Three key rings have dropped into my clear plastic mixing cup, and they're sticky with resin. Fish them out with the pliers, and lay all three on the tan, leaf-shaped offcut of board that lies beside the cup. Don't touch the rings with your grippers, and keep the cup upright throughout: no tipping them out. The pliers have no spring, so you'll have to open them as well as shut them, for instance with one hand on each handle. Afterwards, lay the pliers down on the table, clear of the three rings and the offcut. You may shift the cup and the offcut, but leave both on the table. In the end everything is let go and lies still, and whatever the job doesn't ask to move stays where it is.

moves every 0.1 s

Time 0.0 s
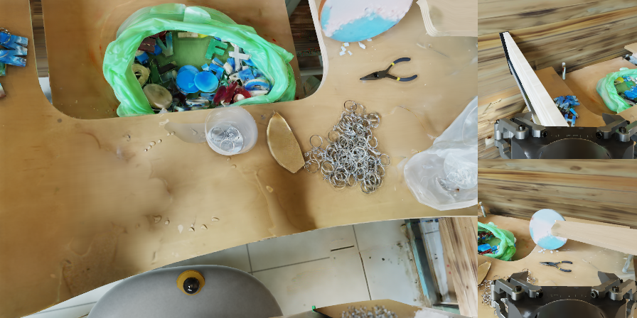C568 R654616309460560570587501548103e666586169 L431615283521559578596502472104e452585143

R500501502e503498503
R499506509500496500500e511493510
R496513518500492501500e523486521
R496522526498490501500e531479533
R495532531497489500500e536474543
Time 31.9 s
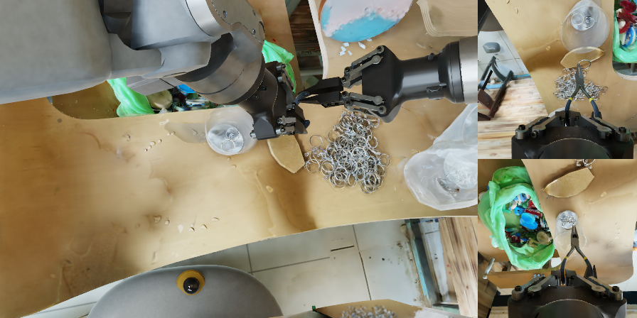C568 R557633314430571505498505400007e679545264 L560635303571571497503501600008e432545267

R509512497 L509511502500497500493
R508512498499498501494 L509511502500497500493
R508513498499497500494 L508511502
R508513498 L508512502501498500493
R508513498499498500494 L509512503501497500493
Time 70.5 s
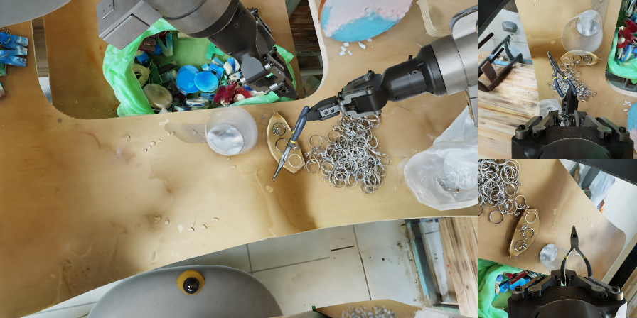C568 R564650313430569483453438437007e669542278 L552626313573568492487526596026e433539266

R500508489489514496494 L490494491
R499506490489514497494 L491494491499502500500
R500507489488514497494e499494499 L490494491
R501506490488514498494e497491500 L494497493
R501506491489514498494 L499499494
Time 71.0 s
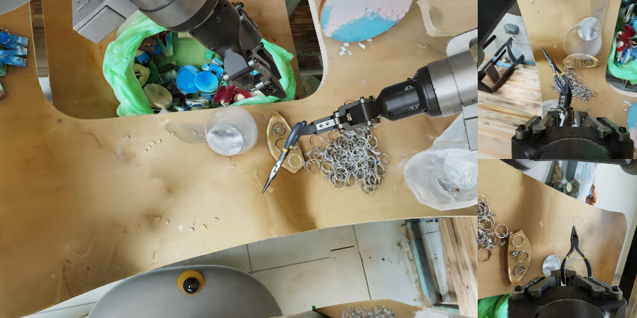C568 R564653308430570487437431466007e669540277 L547623312573568491488526596028e430538262

R501506491489515498494 L502501494
R500505491488515499494 L502501494
R500505491488514499494e499495500 L502501494
R501506492488514499494e497494501 L502501494
R501506491489514498494 L501501496
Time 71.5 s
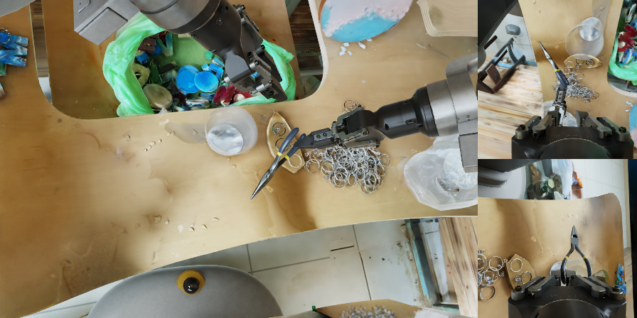C568 R565656304429570490430429499007e670539276 L547623311573568490488526596028e430538262

R501506491489515498494 L500500497
R500505490488515499494
R501506491488514499494
R501506491488514499494
R501506491488514498494
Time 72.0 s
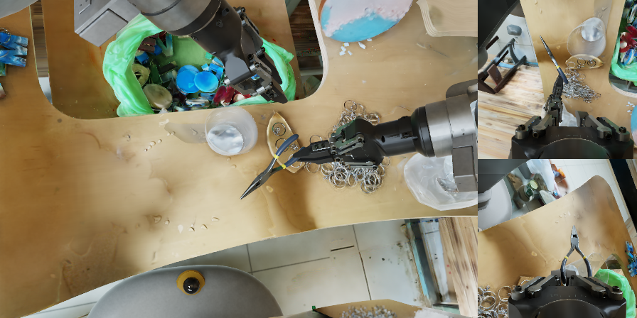C568 R565659300429570494432434533007e671539275 L548623310573568490489527596028e430538262

R501506490488515498494
R500506490488515499494
R499507489488514499494
R498508489487513499494
R495508487486511499494
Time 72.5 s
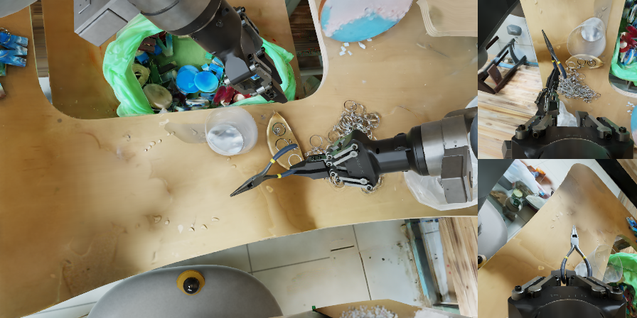C568 R565663296430571497443447563007e671540275 L547623310573568490489527596028e430538262

R494509487486510499494
R495506492491506499494
R496506492491507499494
R494507491488509499494
R495506491491506499494
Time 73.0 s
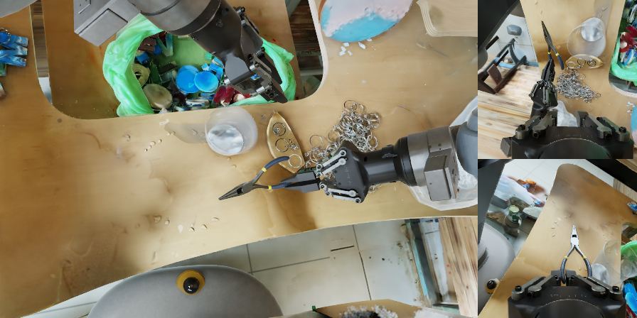C568 R562666291430571493453462580007e669542279 L547623310573568490489527596028e430538262

R495506492491507499494
R494507491488510499494
R495506491491506500494
R495505491491506500494
R494507491488509499494
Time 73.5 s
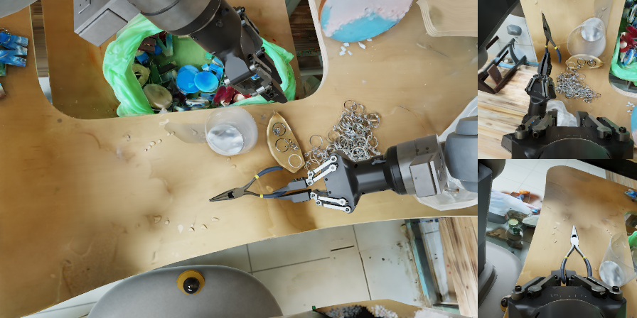C568 R560669287430570490465478591007e667545282 L547623310573568490489527596028e430538262

R496506493491507499494
R496506493491507499494
R495508492488510499494
R496507493491507499494
R498508495494505499494
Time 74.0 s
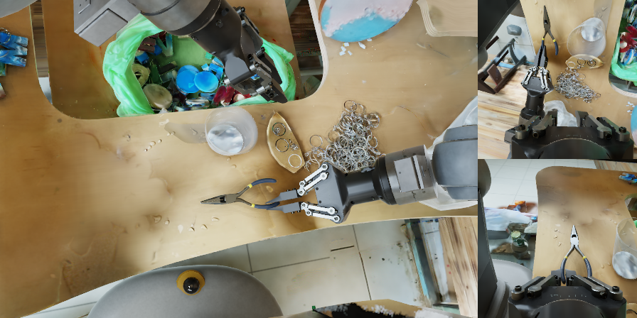C568 R558672283429570488478494597007e665548285 L547623310573568490489527596028e430538262

R497509496493505500494
R498512496495504500494
R499512499
R500509500
R500506502
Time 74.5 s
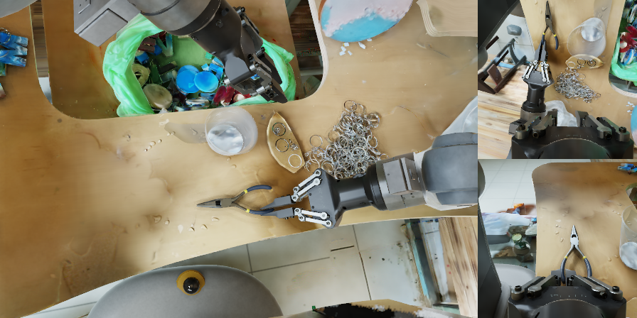C568 R557677282429569487482500598007e664552287 L547623310573568490489527596028e430538262

R499503502
R499501502
R500500501500500500514
R500499501500500500512
R500499501500500500509
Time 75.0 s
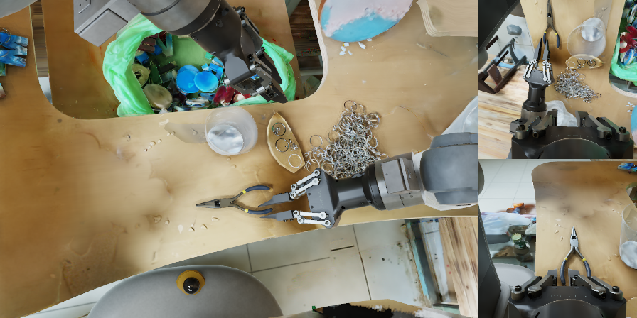C568 R557678282429569487482500598017e663552287 L547623310573568490489527596028e430538262

hold
R500496501
R500493500
R501490499500500500505
R503490498500500500505
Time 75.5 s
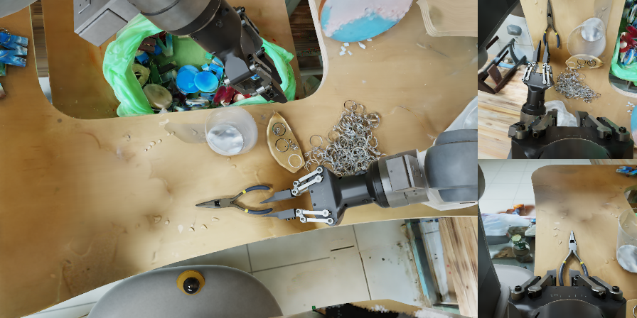C568 R557675282429569488482499598020e665550286 L547623310573568490489527596028e430538262

R503491499
R503493499
R502493499500499499505
R502493499
R502493499e507499492
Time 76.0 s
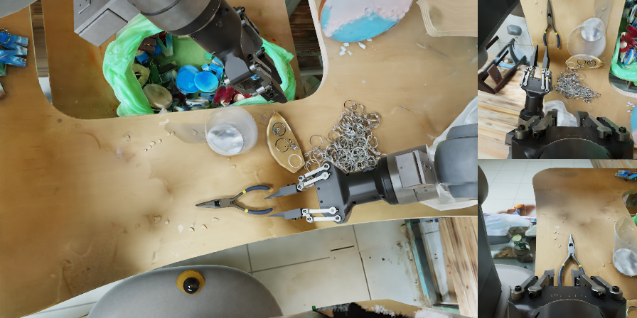C568 R558671283429570487481499598026e666547283 L547623310573568490489527596028e430538262

R503495498e507500491
R501495499
R501495499
R502497499
R502497499
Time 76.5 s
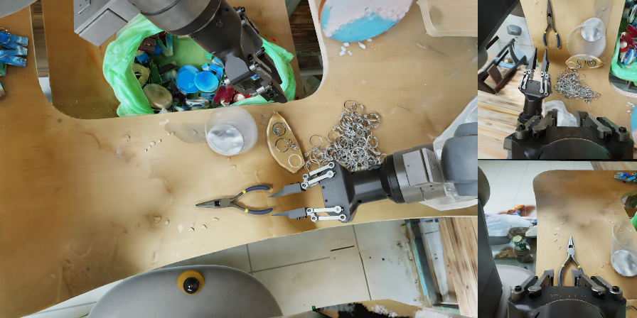C568 R559669283429569487481499598026e669547281 L547623310573568490489527596028e430538262

R502496498
R501495498
R501496499
R502496499
R502496499
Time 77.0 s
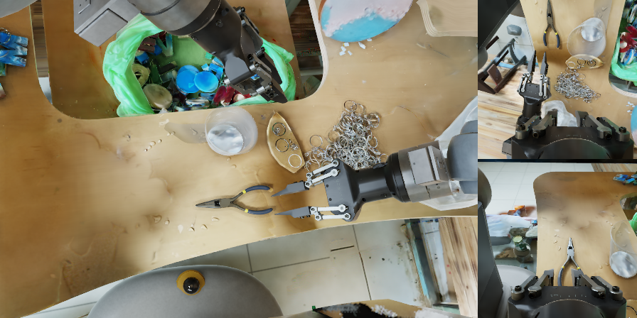C568 R559666283429570487481499598026e670545279 L547623310573568490489527596028e430538262

R502495498
R502496498
R501498498
hold
hold
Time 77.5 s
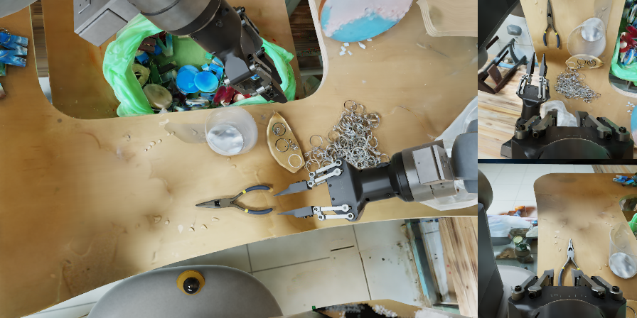C568 R560665283429570487481499598026e671545277 L547623310573568490489527596028e430538262

hold
hold
hold
hold
hold
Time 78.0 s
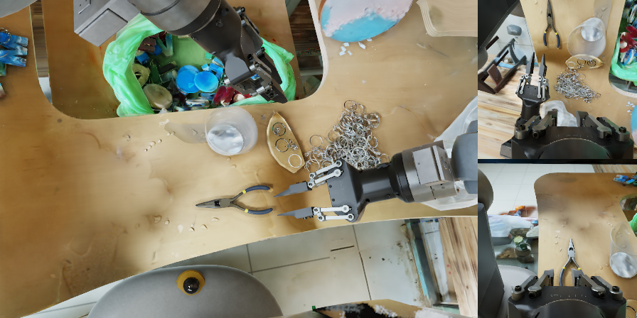C568 R560665282429570487481499598026e671545277 L547623310573568490489527596028e430538262

hold
hold
hold
hold
hold
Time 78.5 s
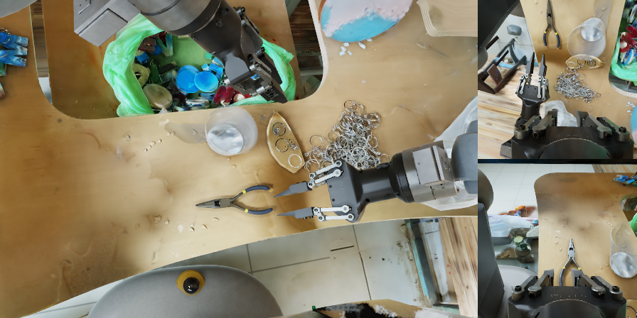C568 R560665282429570487481499598026e671545277 L547623310573568490489527596028e430538262

done
